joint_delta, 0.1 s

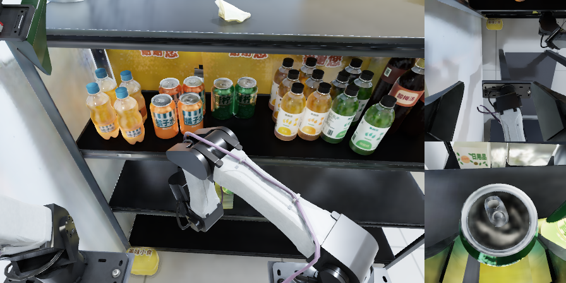R joints 50 176 76 77 52 18, 391 41 83, 97 -7 -24, -7 -100 0, 65. L joints 18 70 100 -93 8 16, 190 278 608, 46 0 -89, 1 -100 0, 87. Camera -139 -32 790, 71 4 -71, 6 -100 0

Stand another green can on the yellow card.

R485514538481458476459
